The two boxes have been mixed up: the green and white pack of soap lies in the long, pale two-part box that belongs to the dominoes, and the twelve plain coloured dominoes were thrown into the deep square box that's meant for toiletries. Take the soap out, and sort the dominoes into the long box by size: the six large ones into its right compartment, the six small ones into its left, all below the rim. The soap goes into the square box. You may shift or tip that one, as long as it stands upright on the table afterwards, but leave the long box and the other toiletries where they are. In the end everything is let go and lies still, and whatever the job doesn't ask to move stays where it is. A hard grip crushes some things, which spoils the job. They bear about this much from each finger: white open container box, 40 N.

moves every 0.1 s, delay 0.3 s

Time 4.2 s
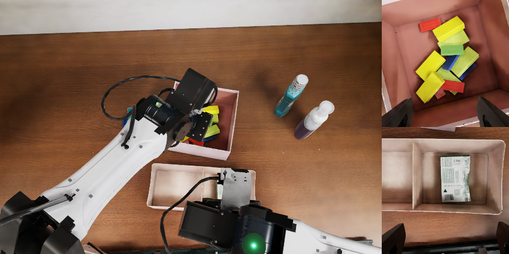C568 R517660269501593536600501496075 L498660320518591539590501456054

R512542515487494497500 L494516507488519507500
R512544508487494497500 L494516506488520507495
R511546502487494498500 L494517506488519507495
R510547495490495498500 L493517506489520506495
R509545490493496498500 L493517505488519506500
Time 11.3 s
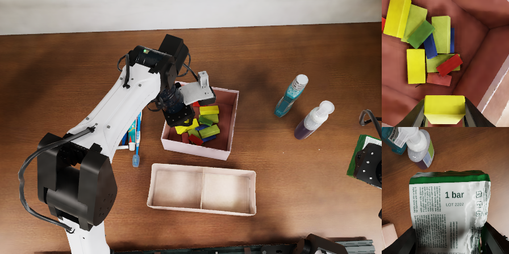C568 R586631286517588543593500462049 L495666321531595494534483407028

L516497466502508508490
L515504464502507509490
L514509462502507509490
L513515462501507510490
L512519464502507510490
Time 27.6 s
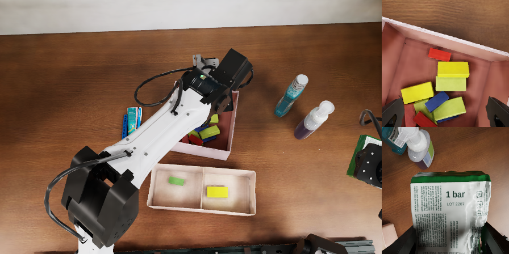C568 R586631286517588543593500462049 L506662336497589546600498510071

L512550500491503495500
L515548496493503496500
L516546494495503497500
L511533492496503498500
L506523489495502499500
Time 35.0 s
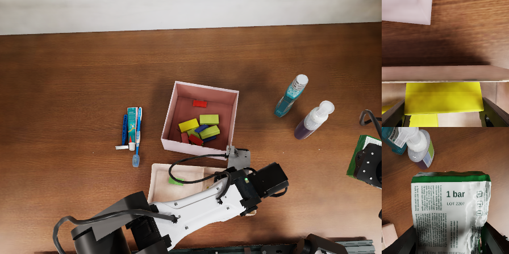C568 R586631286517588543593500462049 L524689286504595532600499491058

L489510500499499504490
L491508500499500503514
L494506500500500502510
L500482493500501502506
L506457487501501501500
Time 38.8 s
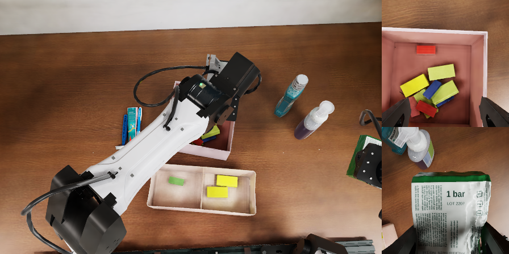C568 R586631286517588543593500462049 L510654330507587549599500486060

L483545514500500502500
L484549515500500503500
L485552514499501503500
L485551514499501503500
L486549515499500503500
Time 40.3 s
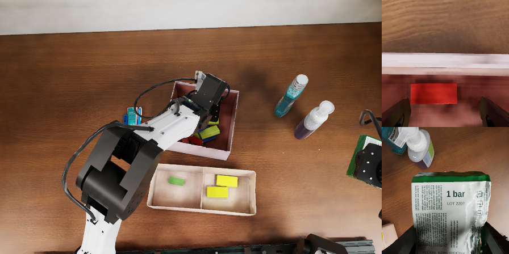C568 R586631286517588543593500462049 L505692348508583555599501484060

L494509498
L496512497
L497515496
L497516496
L496515496
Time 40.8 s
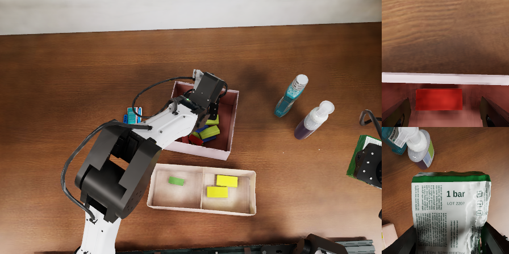C568 R586631286517588543593500462049 L504692349509582556599500485060

L497511496499500501468
L497508497499500501468
L497507496499500501486
L497507496499500501488
L499484494497499501488
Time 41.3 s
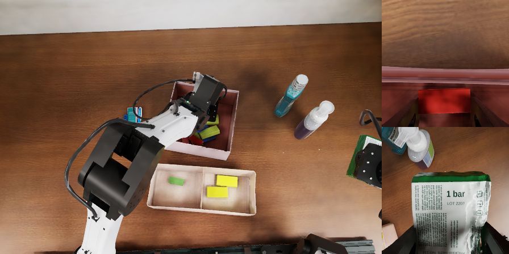C568 R586631286517588543593500462049 L504695349509582556599500484042

L500461492496498502488
L501438485494496501490
L504418484497495498490
L511423497505495494490
L513418495506495492490
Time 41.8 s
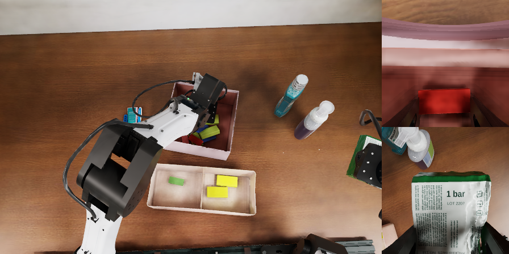C568 R586631286517588543593500462049 L501694345503588548599505484042

L506421483500494495490
L505437486501495496490
L511450500507496493490
L510467502507498494490
L507477499504499496490
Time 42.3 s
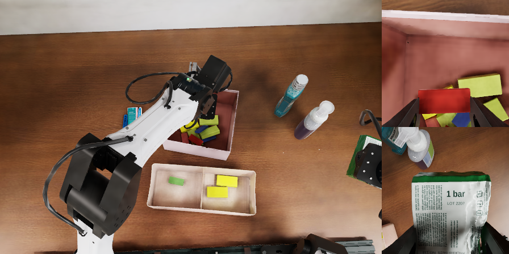C568 R586631286517588543593500462049 L499676337498592538599507489042

L507477499504499496490
L507477499504499496490
L507478500504500496490
L505482501504500497490
L502490501
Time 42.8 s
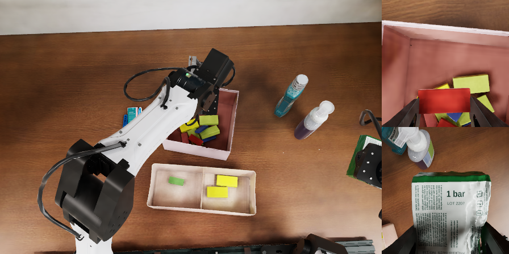C568 R586631286517588543593500462049 L500669337499592540600504492042

hold
L500502500
L500502500
L500502500
L500502500
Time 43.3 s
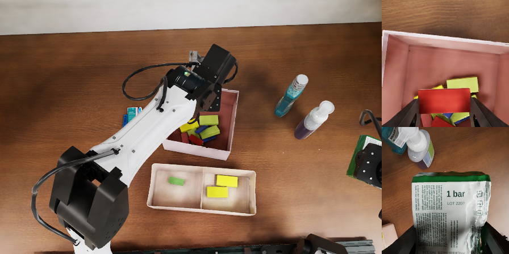C568 R586631286517588543593500462049 L502662338503590544600501493042

L500502500
L500503500
L500502500
L500502500
L500502500
L500502500
L499502500
L499502500
L499502500
L499502500
L499502500
L495502487
L491503473
L486503460
L486498458
L485497460
L483501460
L483506459
L483508459
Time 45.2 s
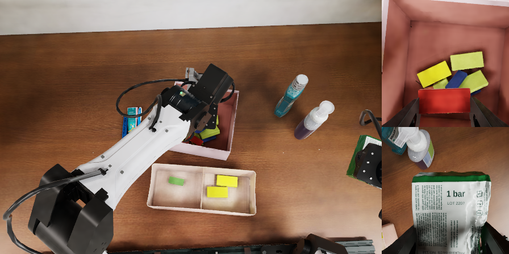C568 R586631286517588543593500462049 L499664327502591542600502491042

L483509460
L483511461
L483513462
L483516462
L483520463
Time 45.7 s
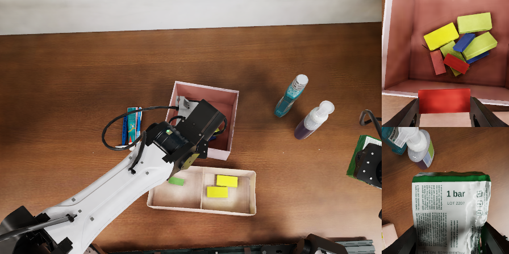C568 R586631286517588543593500462049 L494666308503590543600501490042

L483522464
L484528469501497500490
L485532473501497500490
L487538483500497501490
L490542492500497502490
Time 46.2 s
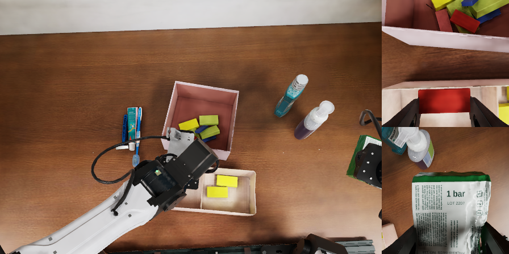C568 R586631286517588543593500462049 L489671294504590543599501490042

L492543501500497502490
L491548502498498504490
L489536499497499505490
L487522496497499505490
L488512496498499504490
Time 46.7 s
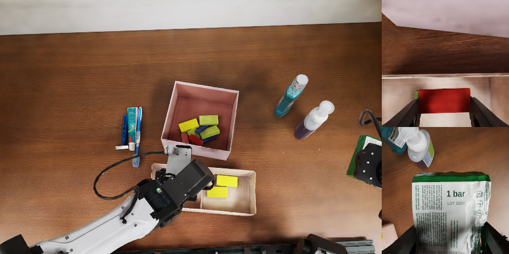C568 R586631286517588543593500462049 L489683290506588546600497491042

L489510497499499503490
L489510498499499503490
L489511497499499503490
L490509498499499503514
L493506499500500502512
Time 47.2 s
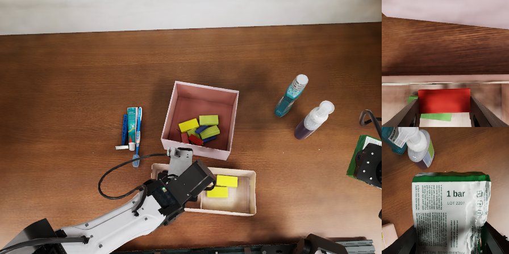C568 R586631286517588543593500462049 L489690290505589545600499492042

L501481496500502501507
L506460490500504501500
L516438502503511497500
L530423519506517491500
L530431533505522493500
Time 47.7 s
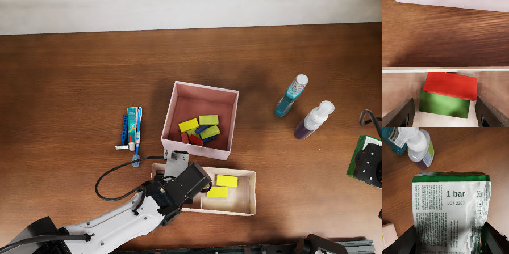C568 R586631286517588543593500462049 L485693288501590543600503492053

L529444542502526495500
L529453546501528496495
L529459546499530498495
L530460544499531498500
L531458546500532497500
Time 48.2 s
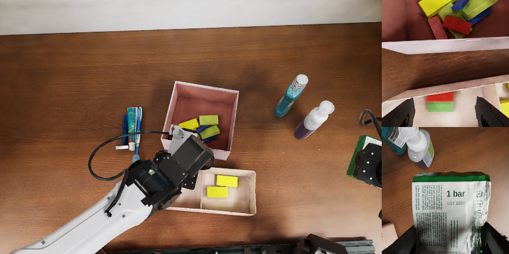C568 R586631286517588543593500462049 L490668298509589544597503474052

L526469529500525496500
L519480512500517496500
L514489499499510496500
L511490499500506496500
L510490500500504496500
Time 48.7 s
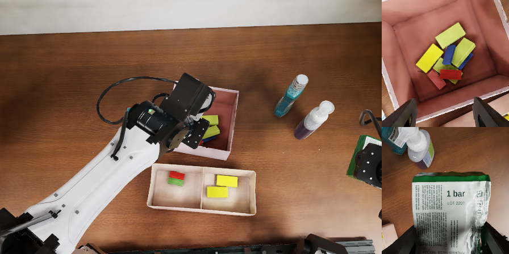C568 R586631286517588543593500462049 L497657316519590539586504449048

L510490500500503496500
L508492500500502497500
L505495500
L503498499
hold
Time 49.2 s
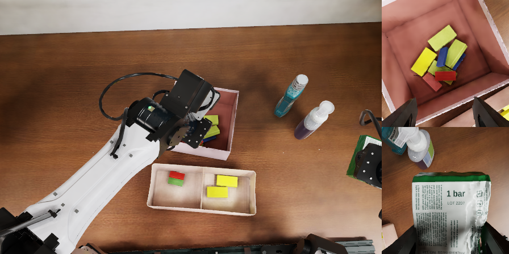C568 R586631286517588543593500462049 L499655316524590537581502442048

hold
hold
L499487497497505505500
L499474493493510510500
L500475494494515512500
L501485495495518512500
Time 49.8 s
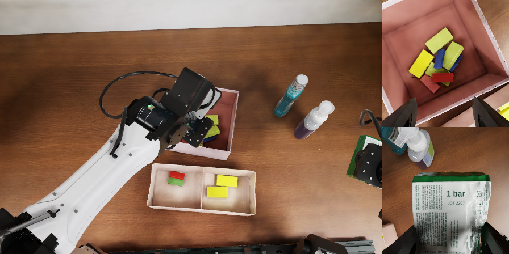C568 R586631286517588543593500462049 L500654316526590536581501441048

L499511498493519514500
L497529504492520515500
L494539508491520516500
L491540510491520516500
L490537513492520516500
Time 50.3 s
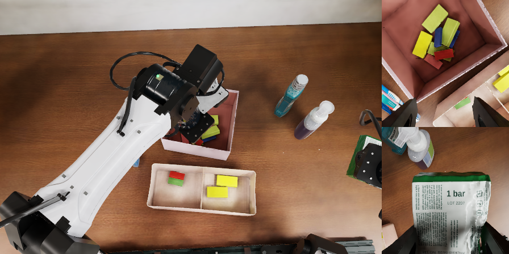C568 R586631286517588543593500462049 L498649312513597519569505428048

L488536516493520516500
L486536518493520517500
L484536519492519517500
L483536520492519518500
L483536522493519517500
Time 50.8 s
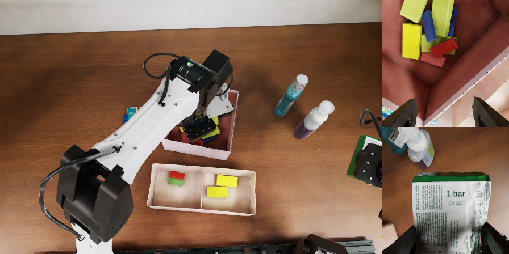C568 R586631286517588543593500462049 L497666315497600501547503412048

L483536523495515513500
L483535523498511510500
L483535520499506507500
L486535519501504504500
L490525513501502503500
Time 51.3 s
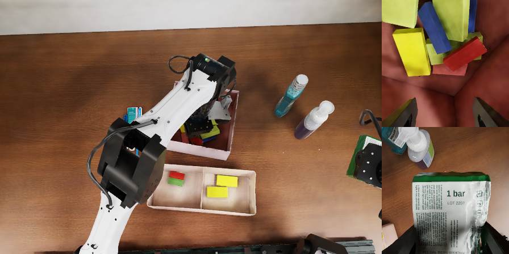C568 R586631286517588543593500462049 L494680321478597492528499404048

L490514505500501503500
L492507501500501503500
L493506501
L493506501
L493506501
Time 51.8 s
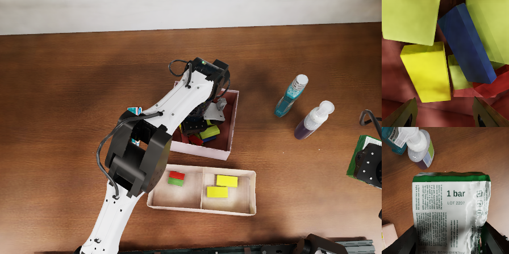C568 R586631286517588543593500462049 L491691327475596492523498403048

L493506499
L493506498
L496505498
L498503499
L500506499
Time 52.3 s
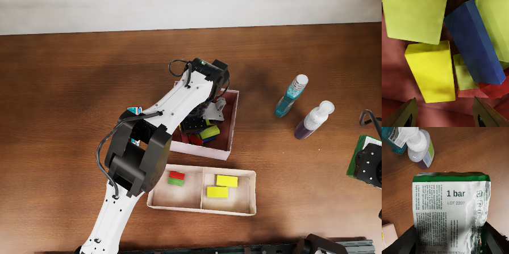C568 R586631286517588543593500462049 L491691327474596493522499403048

L500510499
L500510499
L500508498
L500506498499500500466
L499506498499500500466
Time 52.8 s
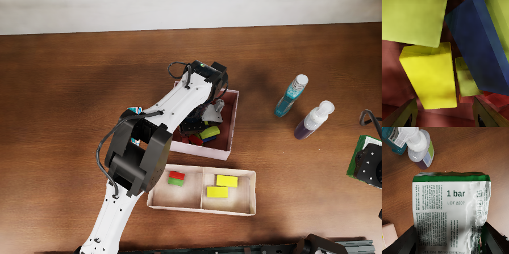C568 R586631286517588543593500462049 L490694327472596493522499403048

L499507500500500501483
L499507499499499501487
L501489496500501498487
L503472494500502495487
L506460491501506487490
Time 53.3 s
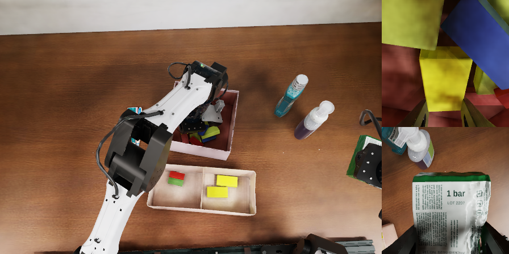C568 R586631286517588543593500462049 L490694327473596493522499402028

L510448490502509480490
L517440487504511473490
L524440484505512470490
L528448476503513470490
L530454471501514471490
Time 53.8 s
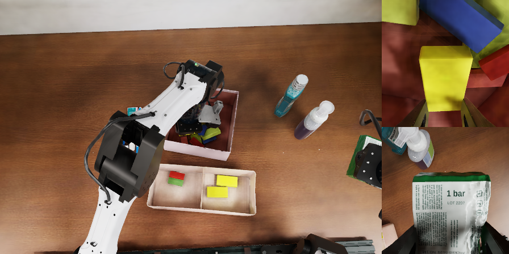C568 R586631286517588543593500462049 L489688324480598493517496401028

L530456469501514471490
L531456469502514470490
L525463477501510477490
L518471485501506484490
L512480492500504489490
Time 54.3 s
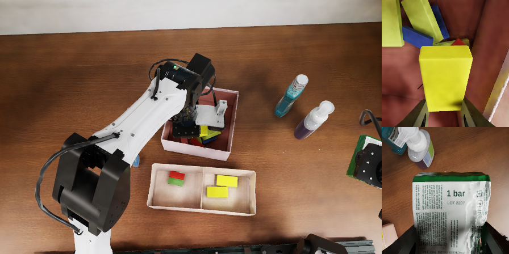C568 R586631286517588543593500462049 L496674316511599497501497400028

L509484494501502492490
L508483496502502493490
L507483496502501494490
L506484498502501495490
L504489498501500496490
